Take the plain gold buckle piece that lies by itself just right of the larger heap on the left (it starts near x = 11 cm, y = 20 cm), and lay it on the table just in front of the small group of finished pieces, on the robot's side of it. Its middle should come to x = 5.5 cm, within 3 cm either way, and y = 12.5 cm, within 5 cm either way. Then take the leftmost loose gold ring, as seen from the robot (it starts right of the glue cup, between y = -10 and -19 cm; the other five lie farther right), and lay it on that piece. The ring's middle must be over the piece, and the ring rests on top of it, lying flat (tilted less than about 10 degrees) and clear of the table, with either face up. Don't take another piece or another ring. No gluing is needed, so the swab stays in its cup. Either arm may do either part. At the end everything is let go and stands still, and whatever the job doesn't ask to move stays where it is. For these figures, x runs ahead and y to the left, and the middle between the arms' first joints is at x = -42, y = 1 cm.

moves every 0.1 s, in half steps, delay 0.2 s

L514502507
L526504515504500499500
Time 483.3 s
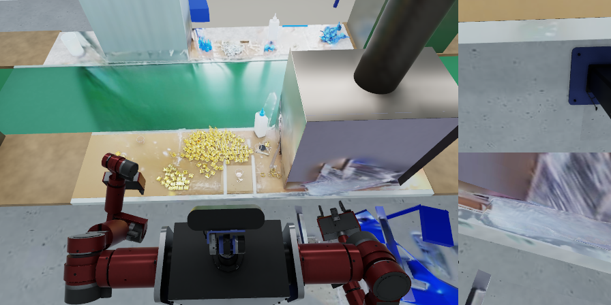C558 R605785355500539592595471512078e606751223 L384783372499600501600501499078e383762327

L551506530510504498487
L574510540512506500487
L590514549518506498483
L597518553522508497486
L599522553524510497485
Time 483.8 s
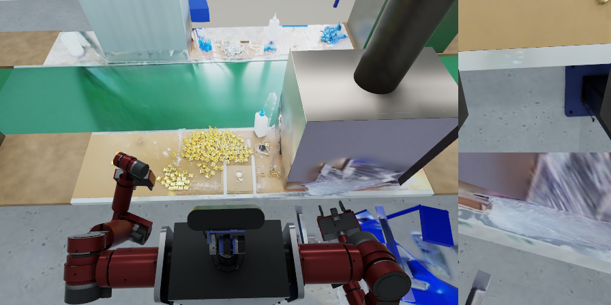C558 R605785355500539592595471512078e606751223 L397785380500600510600500496063e388762327

L601522553526510497489
L598526551524508497495
L596530551522508497500
L592534548518506498500
L587536547516506499500
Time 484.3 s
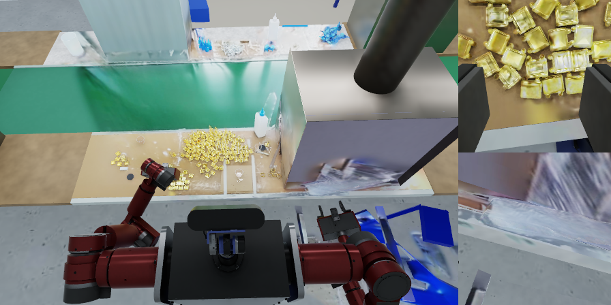C558 R605785355500539592595471512078e606751223 L423790395504594533599499488045e397765325

L569534539508504500500
L553532528
L535522519
L521516512
L509508506
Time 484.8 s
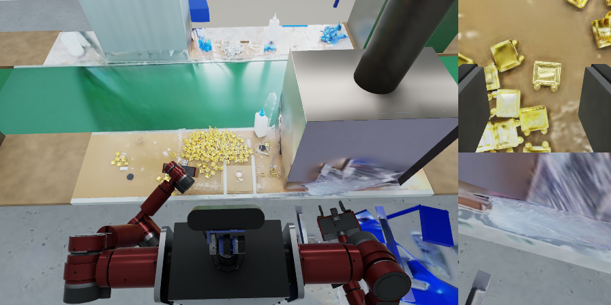C558 R605785355500539592595471512078e606751223 L442800406506591541599500485044e404764325

hold
hold
hold
L503510504502504500495
L504522507502508500495
L501534506500512500492
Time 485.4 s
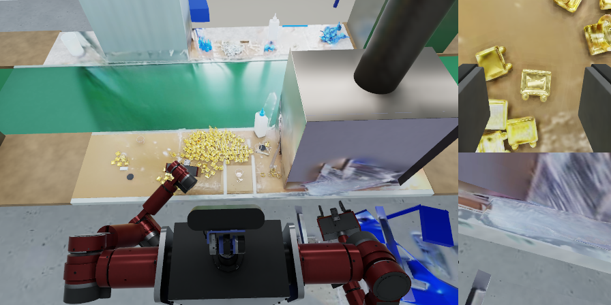C558 R605785355500539592595471512078e606751223 L444801407506591541599500485043e405764326

L502542508500514500492
L499536504498508500493
L498524500498500500495
L500514502
L500512500
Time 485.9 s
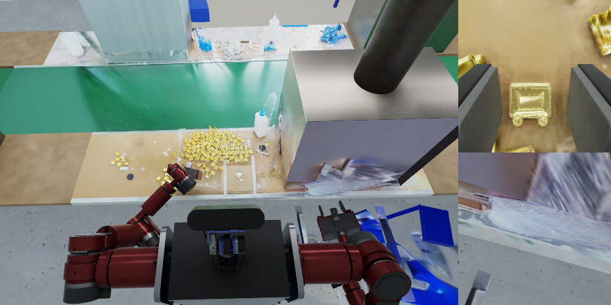C558 R605785355500539592595471512078e606751223 L444810409510591541597500477031e403765325

L500506500500500500495
L500502500500500500495
L500500500500500500492
L498500500500500500492
L498500500500500500492
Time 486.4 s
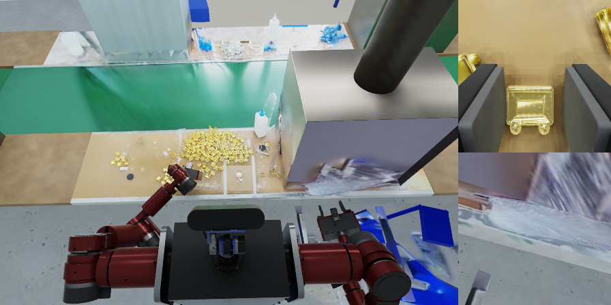C558 R605785355500539592595471512078e606751223 L445811409510591541597500477025e403765325

L500500500500500502492
L500500500500500502492
L500500500500500500495
L500500500500500500495
L500500500500500500506
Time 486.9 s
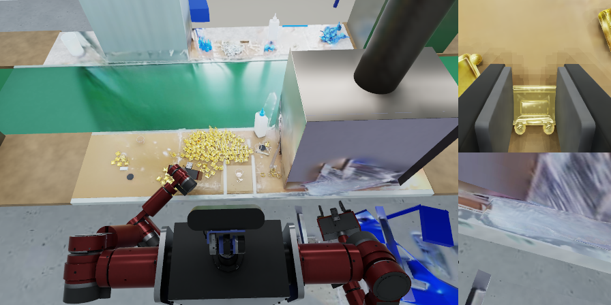C558 R605785355500539592595471512078e606751223 L444811409509591541597500477020e403765325

hold
hold
hold
L502488500
L502474498
L521450492
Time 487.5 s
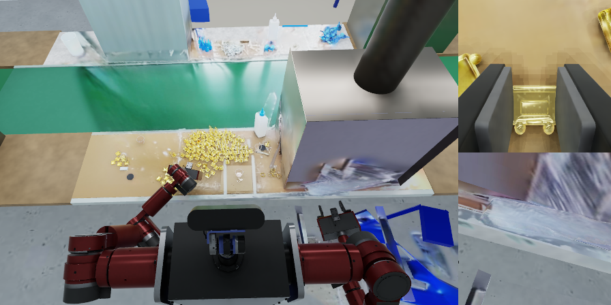C558 R605785355500539592595471512078e606751223 L444810409509591541597500477020e404764325

L538434484
L572448473
L596470462
L601498455
L599518455
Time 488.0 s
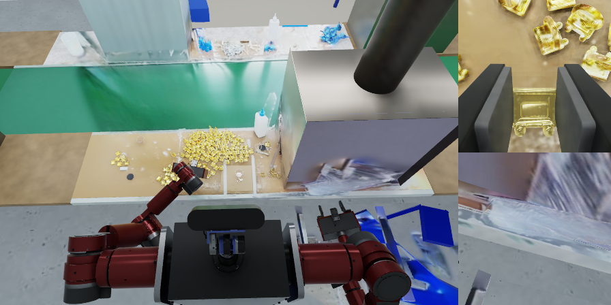C558 R605785355500539592595471512078e606751223 L457799403509591541597501477020e411762326

L573538466
L548548478
L524544487
L509534492
L501524496
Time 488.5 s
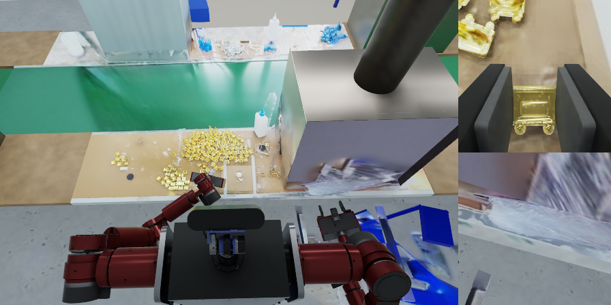C558 R605785355500539592595471512078e606751223 L473806396510591541597500477020e420762322

L500516498
L500508500
hold
hold
hold
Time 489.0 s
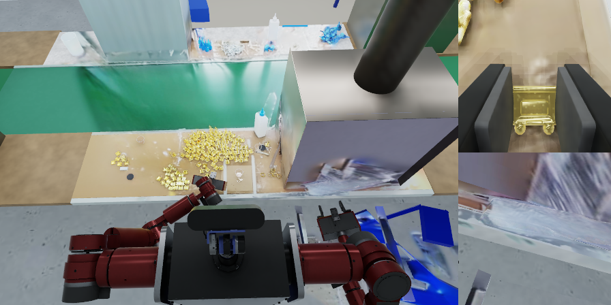C558 R605785355500539592595471512078e606751223 L474811395510591541597500477020e420763321

R486500509498500500500 L500500500500500500514
R471500518494498501500 L500500500500500500513
R440500537487496505490e577544566
R416500550481494506490
R392494559475486507486 L499488496
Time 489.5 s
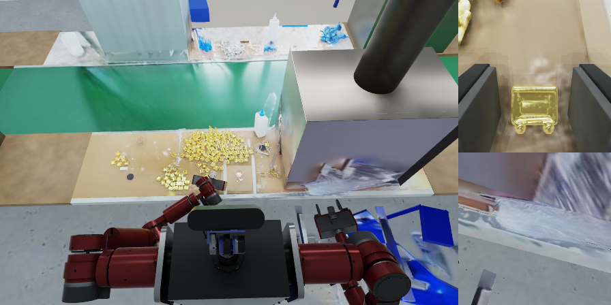C558 R601786358500543590595473513075e608755229 L474811395510591541597500477033e420763321

R380496562470486512488e512596698 L497474495
R373494559470488512486e474578708 L485450487
R372496553468488511489 L471432479
R366502544464500514492 L442438477
R367508536462514512495e367502654 L417446476
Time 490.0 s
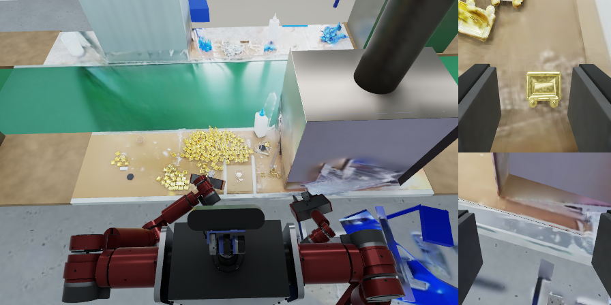C558 R573790370488569572595488528053e613774270 L472803393509591541597500477033e419764320

R376518554467522509500e378480632 L401464476e458528476
R395524577476528503500 L396476479e454528475
R425530591482530500500 L398486480
R448532603484528499500 L401488484
R472526594487524499500 L418492487
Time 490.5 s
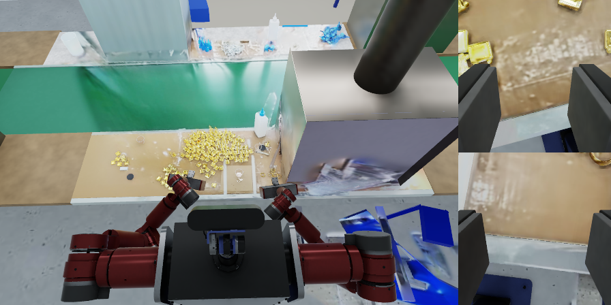C558 R542798387495588548600501508047e582772307 L446791386510591541597500477033e408770316

R486518579489518498500 L432494490
R495512554494510499500 L454498493
R497504535498504498500 L469500496
R499504516 L485500497
R499500504 L496500499e509502494
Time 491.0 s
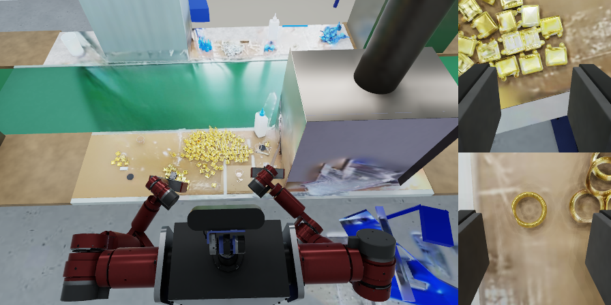C558 R538804404502591541600500494047e573762323 L431790384510591541597500477033e399772314

Le511502496
hold
hold
hold
R498504511500500502495
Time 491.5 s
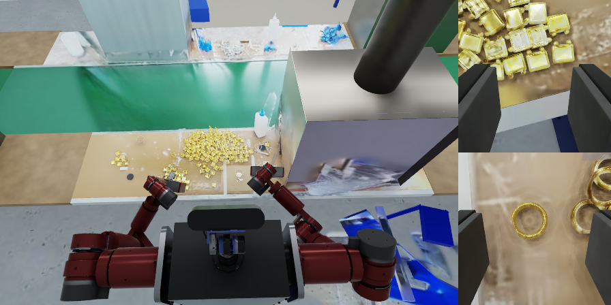C558 R538804405503591540600500494047e572760325 L429790384510591541597500477033e399773313

R496510521500500500495
R497520525500502500494
R497526523502500500494
R499524515500500500494
R501518506500500500494
R500512502500500500494
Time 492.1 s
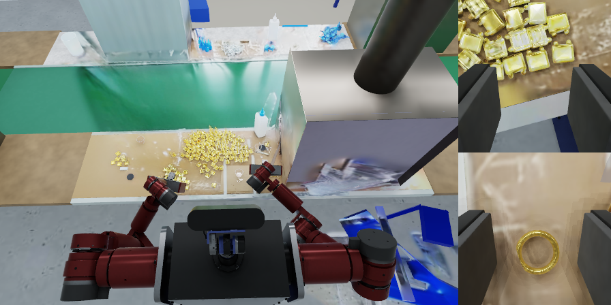C558 R537809410502591541600500494039e572759326 L429790384510591541597500477033e399773313

R500510500500500498494
R500504500500500500494
R500500500500500500494
R500502500500500500494
R500502500500500500494
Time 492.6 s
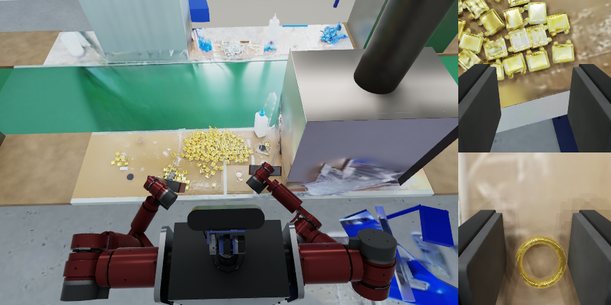C558 R537811410502591541600500494028e572759326 L429790384510591541597500477033e399773313

R502500500500500500494
R502500500500500500494
R500500500500500500494
R500500500500500500495
R500500500500500500507
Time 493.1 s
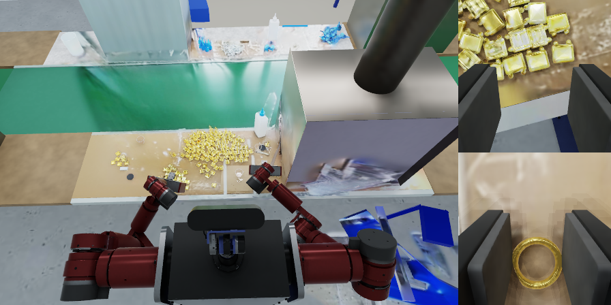C558 R537811411502591541600500494024e572759326 L429790384510591541597500477033e399773313

hold
hold
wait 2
R498490498
R495480495
R479460488504490501500
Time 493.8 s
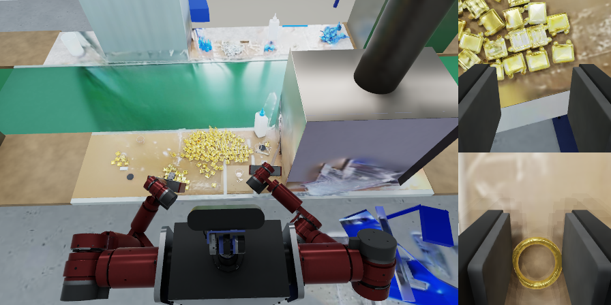C558 R537811410503591541600500493024e572759326 L429790384510591541597500477033e399773313

R465448481507480503500
R442454469511470506500
R423460463516462507500
R416478460516458507500
R417490464516458507500
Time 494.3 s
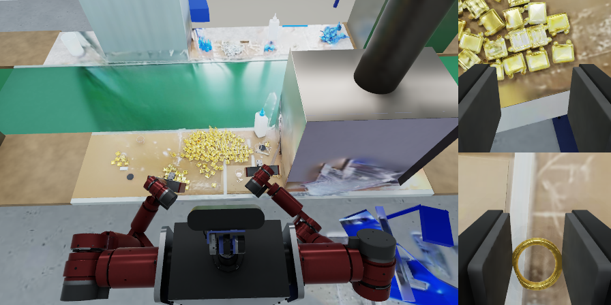C558 R525799404490587548599503515024e572762322 L429790384510591541597500477033e399773313

R419500466516458507500
R419502466516456507500
R417506466515458505500e526510497
R413510467515458505500e528504508
R417516474515462505500
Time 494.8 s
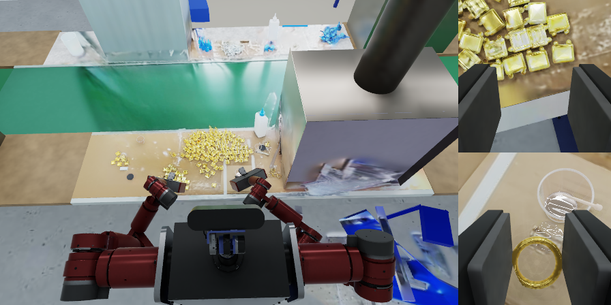C558 R504797396466579551586504551024e572766316 L429790384510591541597500477033e399773313

R415520477513470503500
R429522482506482501500
R442520487502492502500e487480525
R460514494e498480529
R482510502
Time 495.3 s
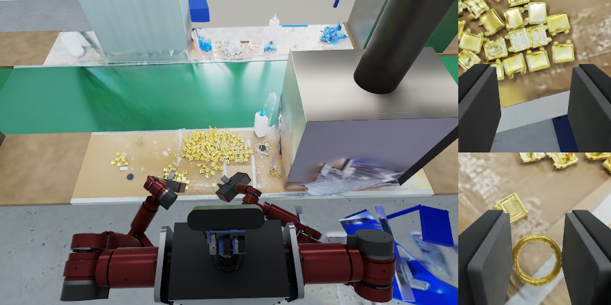C558 R481802389449572547569502572024e572764317 L429790384510591541597500477033e399773313

R490504500
R496500501
hold
hold
hold
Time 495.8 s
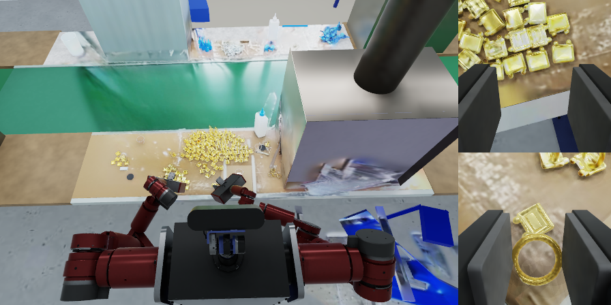C558 R479804390449572548569500572024e570761321 L429790384510591541597500477033e399773313

R493502506
R486504511
R479508517
R476514521e481472524
R481514516e489476525
R493512514
R495510507
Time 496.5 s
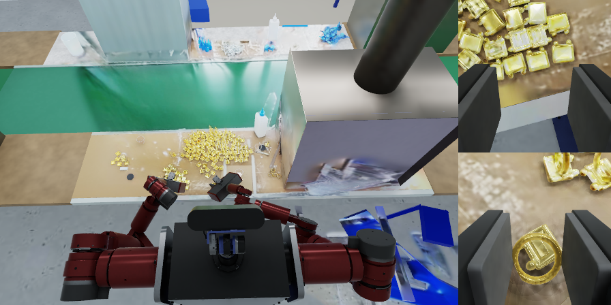C558 R474806393449572548569501572024e567758323 L429790384510591541597500477033e399773313

R498506502
hold
hold
hold
hold
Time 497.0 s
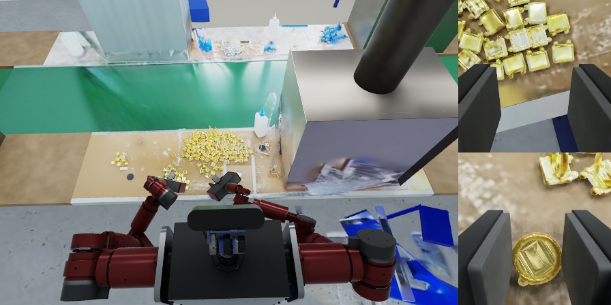C558 R473808395449572548569500572024e566757324 L429790384510591541597500477033e399773313

R500502500500500500514
R500502500500500500512
hold
hold
hold
hold
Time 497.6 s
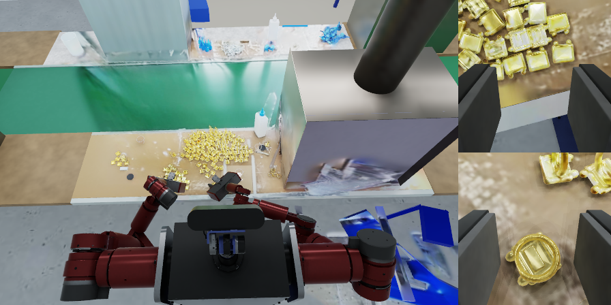C558 R473808395449572548569500572036e567757324 L429790384510591541597500477033e399773313

R502488498
R503478495
R514458487
R524442479
R528446478
R528456478e533506512
R519472484e525500513
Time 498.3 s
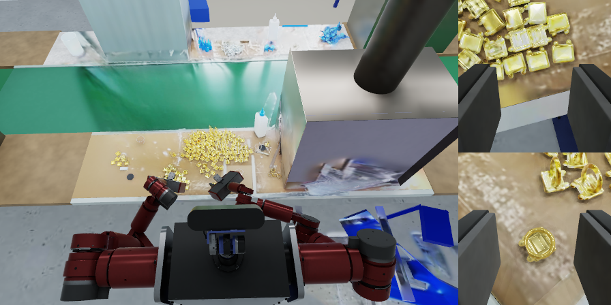C558 R477797390449572548569500573036e571758325 L429790384510591541597500477033e399773313

R514482491
R507492494
hold
hold
hold
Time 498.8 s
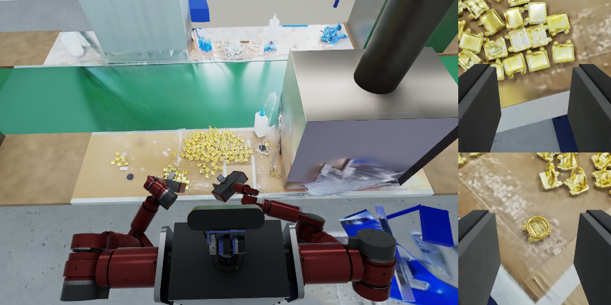C558 R480793387449572548569500573036e576759326 L429790384510591541597500477033e399773313

hold
hold
hold
hold
hold
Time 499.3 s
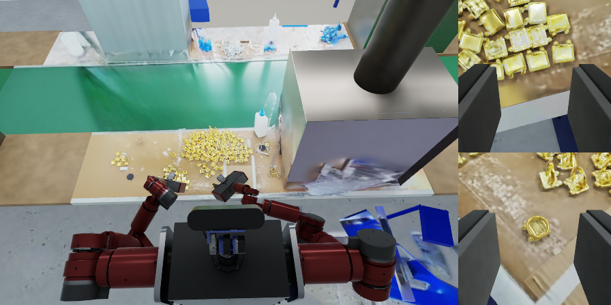C558 R480793387449572548569500573036e576759326 L429790384510591541597500477033e399773313

hold
hold
hold
hold
hold
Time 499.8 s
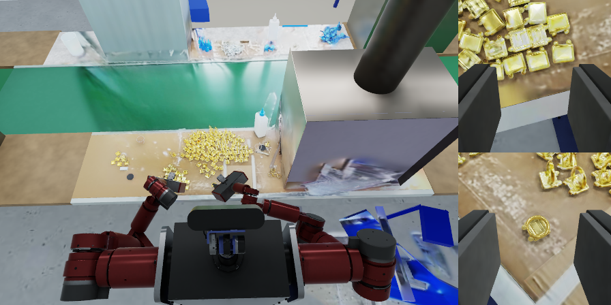C558 R480793387449572548569500572036e576759326 L429790384510591541597500477033e399773313

done
